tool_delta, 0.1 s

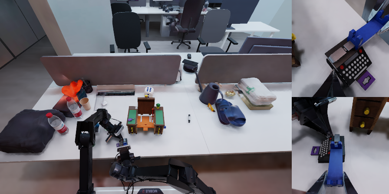R -121 827 303, -18 50 85, 98 -1 21, 22. L -164 848 407, 69 63 -36, -47 0 -88, 0. Camera 865, 1 72 69, 100 -1 0

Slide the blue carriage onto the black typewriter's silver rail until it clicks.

R509500513500500500485 L500500500500500500500
